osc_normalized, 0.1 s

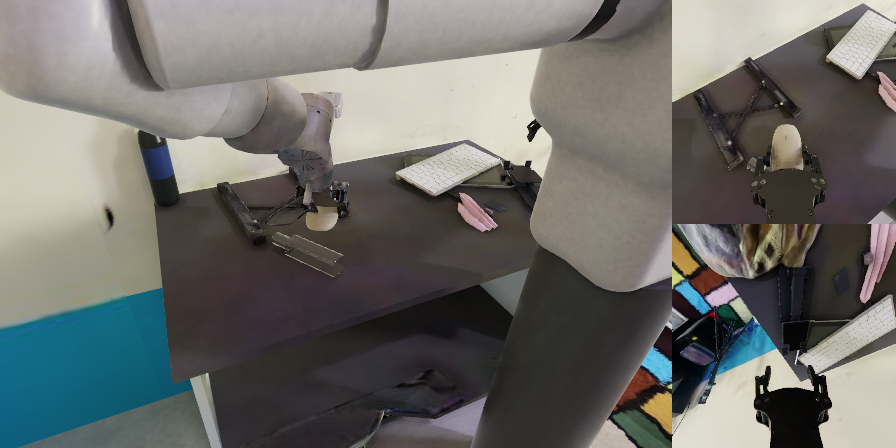R 384 -321 116, 32 4 -95, 38 91 17, 69. L 352 256 80, 54 -29 -79, -51 -86 -4, 55. Camera -260 491 472, 77 -33 -55, -39 -92 0

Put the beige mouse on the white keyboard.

[0.000, 0.000, 0.000, 0.000, 0.000, 0.000, -1.00, 0.061, -0.160, -0.001, 0.006, -0.006, -0.060, -0.02]
